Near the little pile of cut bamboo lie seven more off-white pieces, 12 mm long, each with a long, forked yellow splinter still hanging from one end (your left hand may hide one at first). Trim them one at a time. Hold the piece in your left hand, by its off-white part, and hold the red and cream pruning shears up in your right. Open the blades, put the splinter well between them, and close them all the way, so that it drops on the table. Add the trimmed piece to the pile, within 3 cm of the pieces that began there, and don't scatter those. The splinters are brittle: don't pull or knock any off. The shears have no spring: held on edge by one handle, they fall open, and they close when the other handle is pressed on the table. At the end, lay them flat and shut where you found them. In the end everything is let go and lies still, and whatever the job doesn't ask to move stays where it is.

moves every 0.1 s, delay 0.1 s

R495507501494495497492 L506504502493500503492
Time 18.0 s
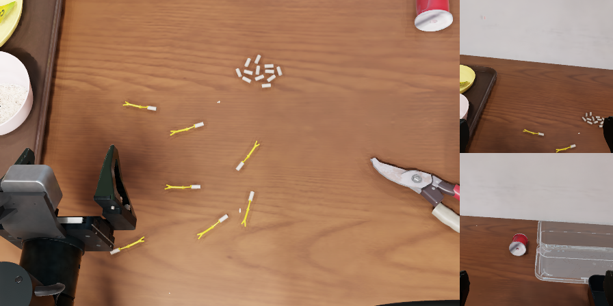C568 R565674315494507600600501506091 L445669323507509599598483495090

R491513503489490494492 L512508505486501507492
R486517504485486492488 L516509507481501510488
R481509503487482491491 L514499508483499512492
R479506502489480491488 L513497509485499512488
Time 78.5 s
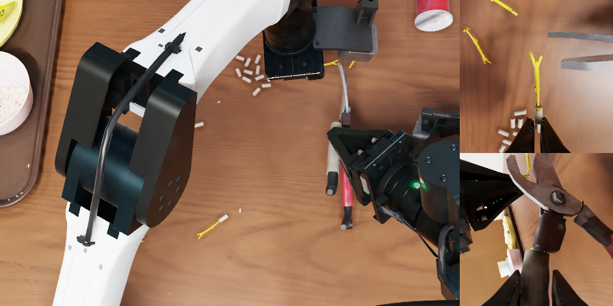C568 R511701331437535569517593468020 L505710359508599506509505401004

L510497495497500493500
L509497496497500494500
L509497496497500494500
L510496495497501493500
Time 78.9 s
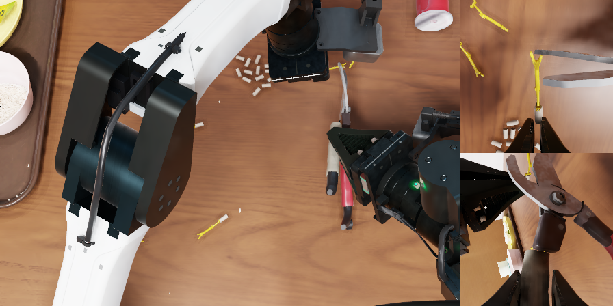C568 R511701331437535569517593468020 L507709357514599503508502400004

L508498496498500495500
L508498496498500495500
L508498495497500494500
L507498496498500495500
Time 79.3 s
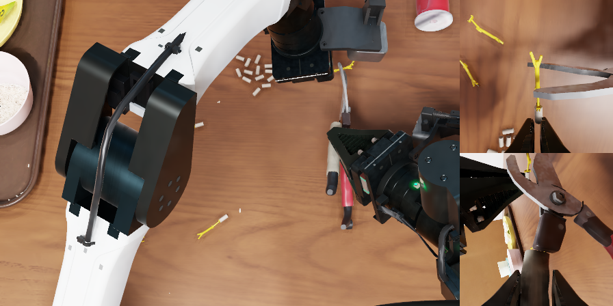C568 R511701331437535569517593468020 L510708356518598500508499400004

L505498497499500497500
L502499499
L502499499
L501499499
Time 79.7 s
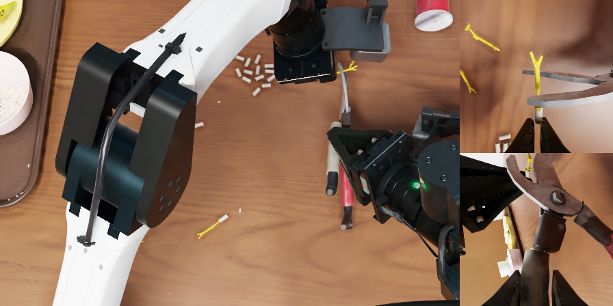C568 R511701331437535569517593468020 L510708356520598499508498400004

hold
R500502500503498496490
R501504500506496492490
R502506500509494487490 L500502499
R503509501512493484490 L499503498
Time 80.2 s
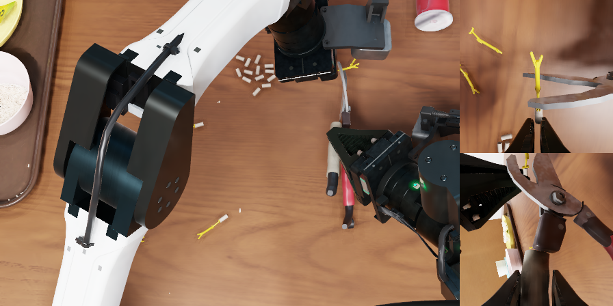C568 R511701331437535569522594472020 L511707356521598500507498400004

R505511502513492481490 L499503498
R507512503514492480490 L499503498
R509514503515492478490 L499503498
R509514504516491477490 L499504497
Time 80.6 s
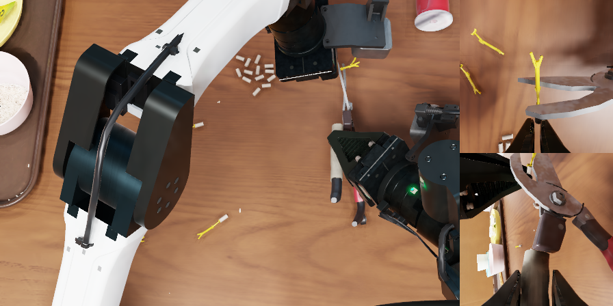C568 R512704331438538569539591485020 L511707356522598500508499400004

R509518503513492479490 L498505497
R509520502509493482490 L499504498
R508523500506494484490 L500502499
R507523499504495486490
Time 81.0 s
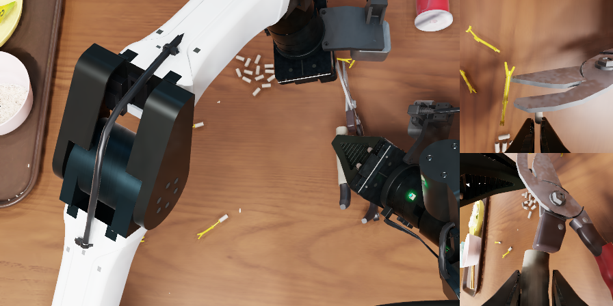C568 R515708331440542568555584497020 L511707355521598500508498400004

R506521498502495488490
R505516499501497491490
R505515499501497492490
R506517499500497492490
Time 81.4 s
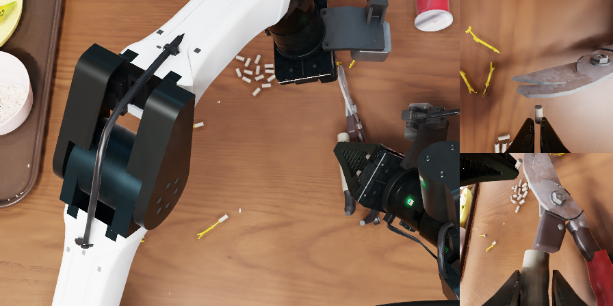C568 R516711331440544567561579502020 L511707355521598499508498400004

R506519498500497492490
R505519498500497492490
R505517498500497493490
R504513499499498494490
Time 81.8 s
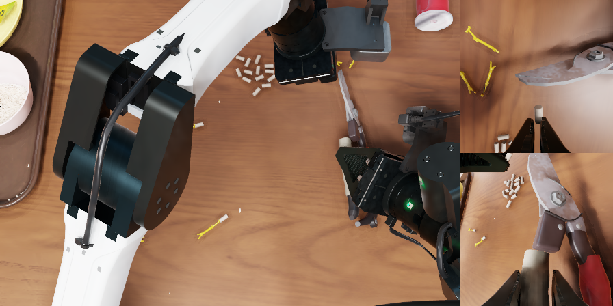C568 R516713330441547566565576505020 L511707355521598499508498400004

R504512499498499496490
R504511499498500497490
R504511499498500497490
R504511499498500497490
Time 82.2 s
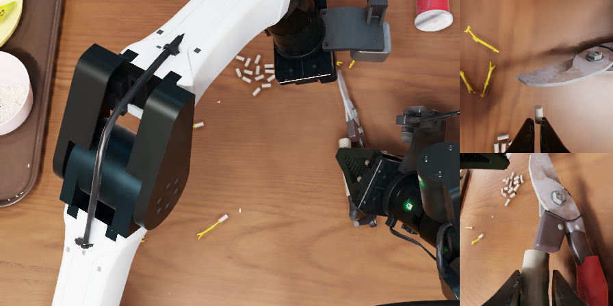C568 R517714331441547566567574507020 L511707355521598499508498400004

R503510498497500498490
R503509498497501499490
R503508497497501499490
R503508496497501499490 L500502500
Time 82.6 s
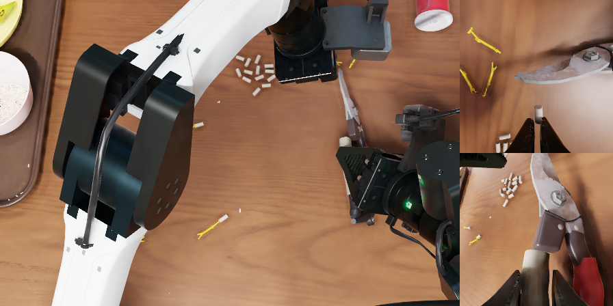C568 R517714331441547566567574508020 L511707355521598500508498400004

R503508496497500499490
R503508496497500499490 L499502500
R503508496497500499490
R502508495497501499490
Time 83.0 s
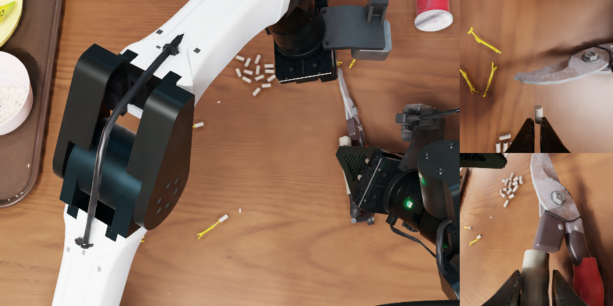C568 R517714331441547565567574508020 L511707355521598500508498400004

R502508495497501499490
R503508495497501498490
R503508495497501498490
R503508495497501498490
R502507495497501499490
R498502495495502503490 L493500500499498500500
R494496494494503507490 L486499499499496501500
R494489497493506511490 L474499499497491503500
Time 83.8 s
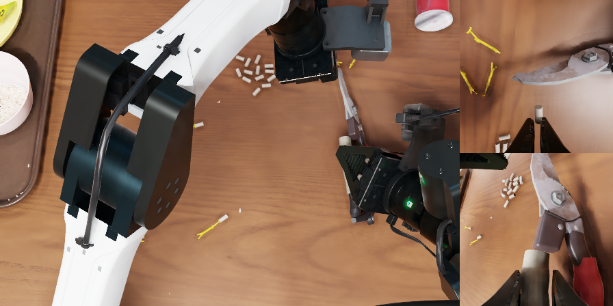C568 R517714332441547566566575506020 L511707355521598499508498400004

R494482498493507513490 L462500498496485506500
R493478499495506514490 L451498501496480507500
R491472500497505515490 L446496502498479508500
R491472501500503513490 L457491502500483507500
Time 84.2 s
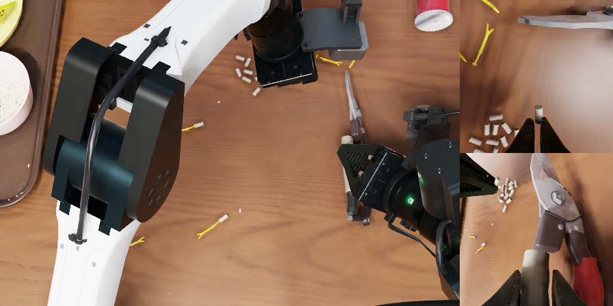C568 R517714331442548566559580494020 L500712356516599495523492403004

R490470501499504516490 L458491502501483507500
R488468502498505519490 L457495502501483507500
R488468501499504518490 L461496501501485507500
R488466501498505519490 L471503503502483508500
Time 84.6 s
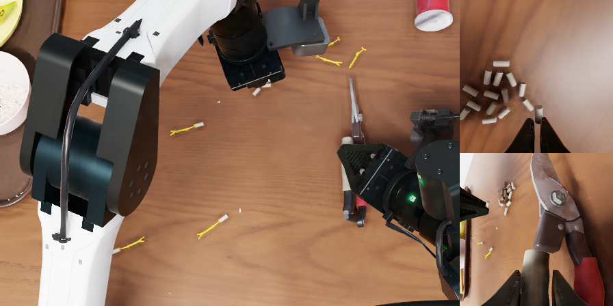C568 R516713330442547566550585483020 L488714356510599494537491408004

R487464502497506521490 L482509503503481508500
R487462503496507523490 L488512501502478509500
R487462503495507524490 L489513498500477510500
R488462503495507524490 L491513498500482508500
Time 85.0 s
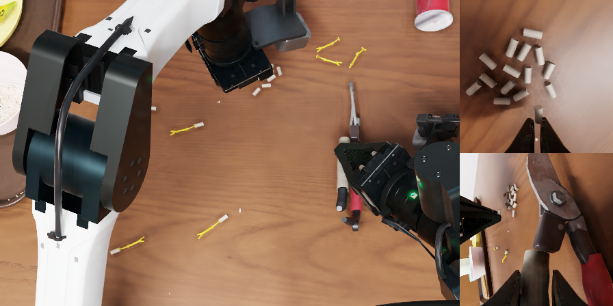C568 R514710330441545567534589470020 L485716359505600498554495416004

R488462503495507524490 L493515497500489507500
R488462503495507523490 L494513496499494505500
R489462503496506522490 L493512495499496504500
R490465503499504518490 L494510495499497504500
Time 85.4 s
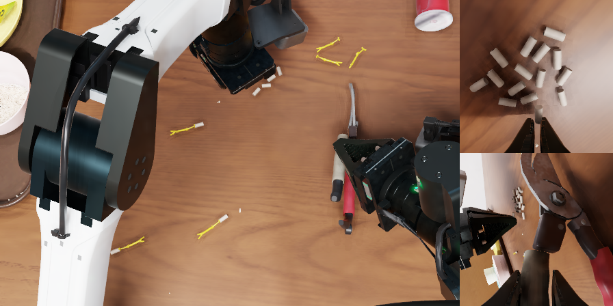C568 R512707330440542568516589458020 L485719360503600499560497420004

R491469502502501513490 L494508495499498504500
R491472502507498507490 L494507494499498504500
R492473502510496503490 L494506495499499503500
R492475502512495500490 L494506495499499503507
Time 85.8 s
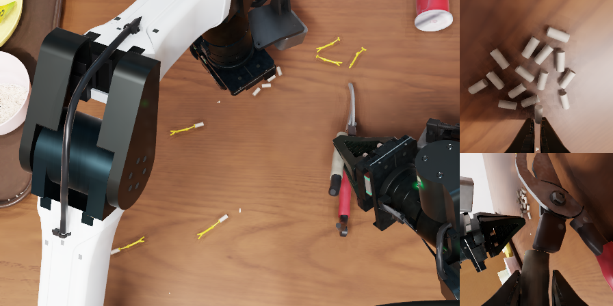C568 R512706330440542568510588454020 L485719360502600499561498421004

R492476502513494499490 L495506495499499503507
R493477502514494498490 L496498498501499502500
R493477502513494498490 L498489502503499501500
R493478502512495499490 L500475503504502500500
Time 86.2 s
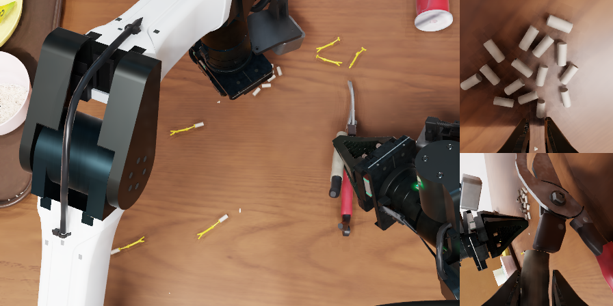C568 R512706330440542568515590459020 L484721359500600498562498421010

R493477502510496501490 L501463503504506499500
R493477502509496502490 L495454496505510499507
R492477502509497503490 L491445494508513498507
R492477502509497503490 L492452497509511497500
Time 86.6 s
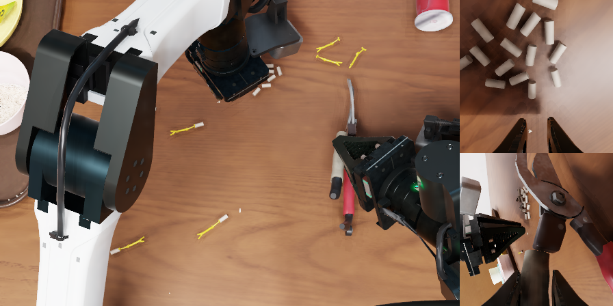C568 R512706330440542568518590461020 L482715356499600498557499418016

R493478502508497503490 L486470488506511498508
R495482501506498503490 L481487480503511499508
R497489501504499502490 L479492480502510500500
R498496499 L484494490504509499500
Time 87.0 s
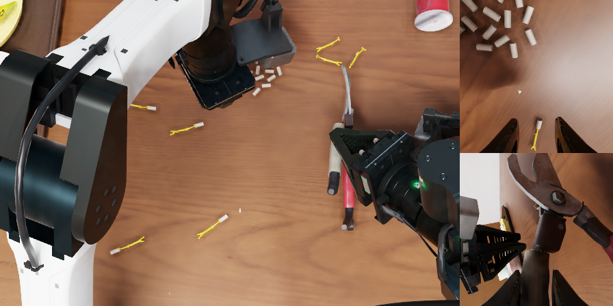C568 R511701331438536570517593467020 L478711349499600498549499413024

R498500499 L491496499505509498500
R499500499 L493499501504508499500
L494498501504507499500
L494496502504505499500
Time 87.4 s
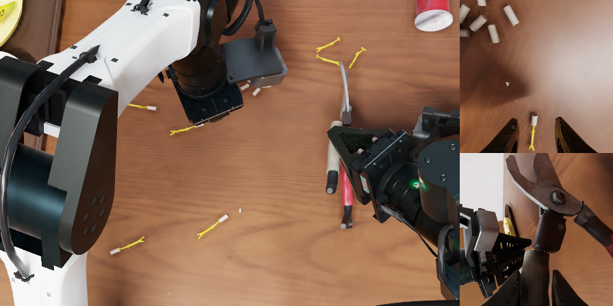C568 R511701331438535570517593468020 L477715347500600500542500409024

L494496502504506499500
L495495504504506499500
L495495504504507499500
L495496505504507499500
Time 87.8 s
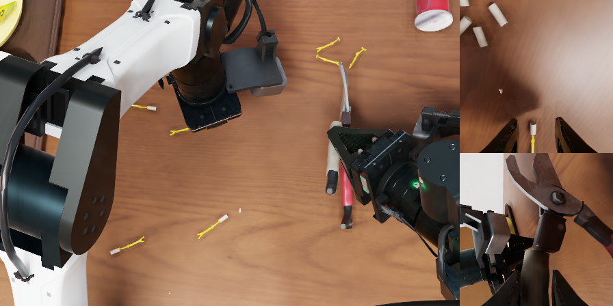C568 R511701331437535570516593468020 L476717347500600501537501407024

L495495504503505499500
L495493504503503499500
L495492504503502499500
L495492503
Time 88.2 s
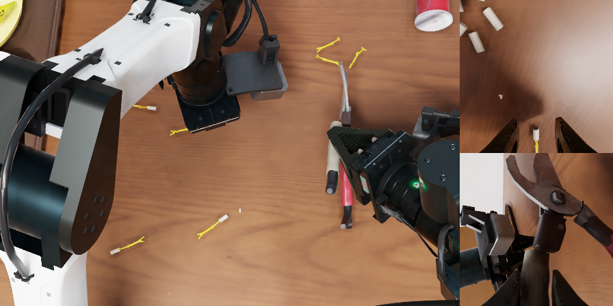C568 R511701331437535570516593468020 L476718347501600502533501406024

L495491504
L495490504
L497490504
L499491503
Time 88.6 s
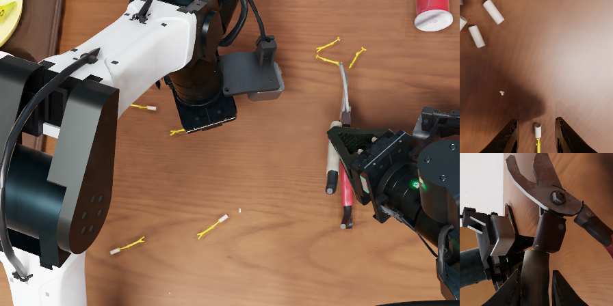C568 R511701331437535570517593468020 L475717347501600502532502405024

L500494502
L500498501
hold
hold
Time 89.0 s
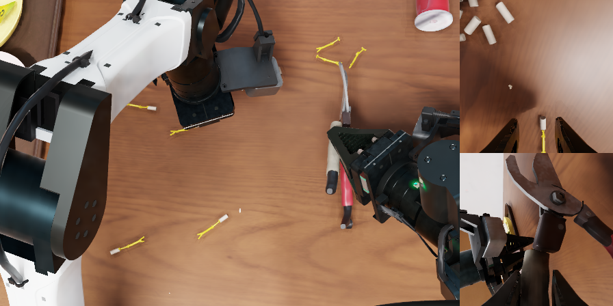C568 R511701331437535570517593468020 L475716348501600504532503405024

hold
L497505498498499501500
L495509497497498501500
L495509497497498501500
L494512495496498501500
L494514494495498501500
L494516494494498502500
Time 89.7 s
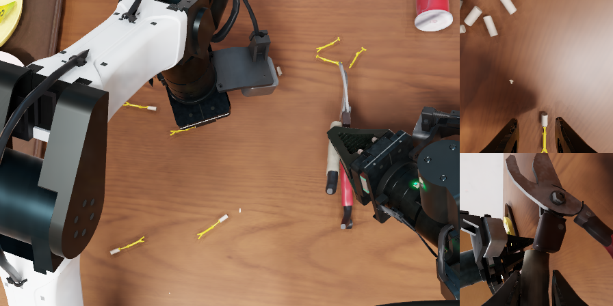C568 R511701331437535570517593468020 L473716348501600503534503406024

L496515495495499501500
L497517494494499502500
L498517493494499502500
L498519492494499502500
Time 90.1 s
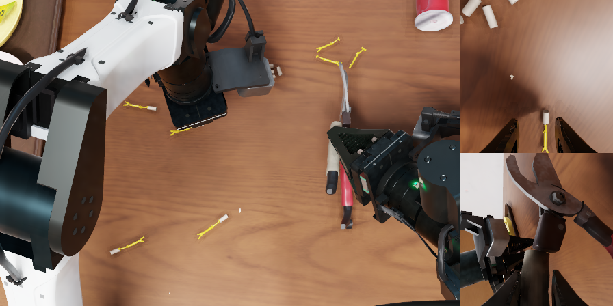C568 R511701331437535570517593468020 L472717348501600502534502406024

L498519492494499502500
L498518493494499502500
L498517493494500502500
L498515494495499501500
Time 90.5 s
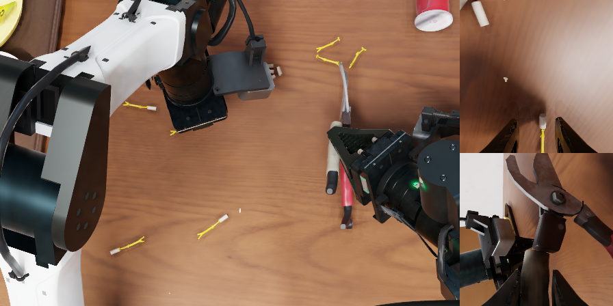C568 R511701331437535570517593468020 L472719347500600501534501406024

L498513495496499501500
L499513495496499501500
L499513494496500501500
L499511495496500501500
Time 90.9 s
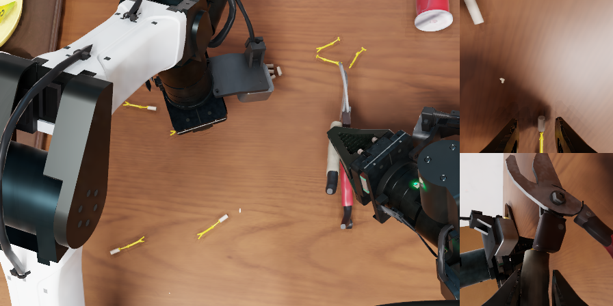C568 R511701331437535570516593468020 L472720346499600499534499406024

L500506497
L500503499
L500503499
L500503499499500500482
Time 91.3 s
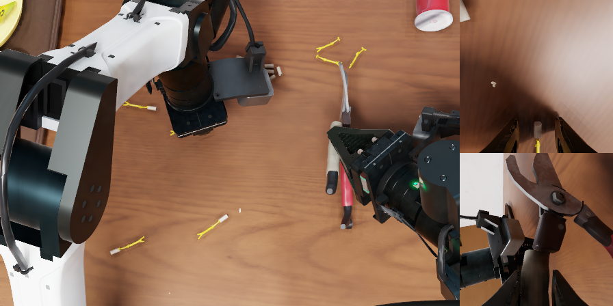C568 R511701331437535570516593468020 L472721346499600498534498406024

L500503499499500500482
L500503500499500501493
L500503500
L500503501
